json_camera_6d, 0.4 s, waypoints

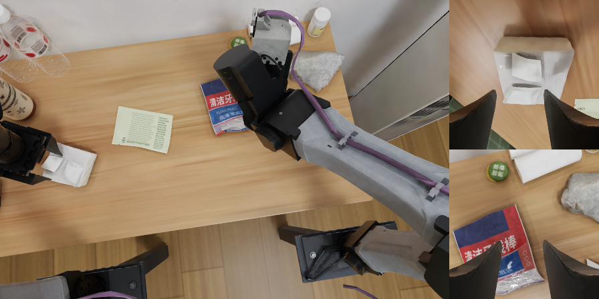R 70 -150 626, 8 -67 74, 100 9 -3, 46. L -373 33 645, -14 25 96, 27 -92 28, 53. Camera 707, 0 -21 -98
{"right": {"position": [0.070, -0.150, 0.626], "rotation": [0.043, -0.741, -0.671, 0.996, 0.085, -0.030], "gripper": 0.046}, "left": {"position": [-0.373, 0.033, 0.645], "rotation": [-0.952, -0.299, -0.059, 0.271, -0.920, 0.284], "gripper": 0.053}}

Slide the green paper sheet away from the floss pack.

{"right": {"position": [0.070, -0.150, 0.625], "rotation": [0.043, -0.749, -0.661, 0.996, 0.083, -0.029], "gripper": 0.045}, "left": {"position": [-0.269, 0.058, 0.615], "rotation": [-0.709, -0.705, -0.004, 0.625, -0.632, 0.458], "gripper": 0.036}}
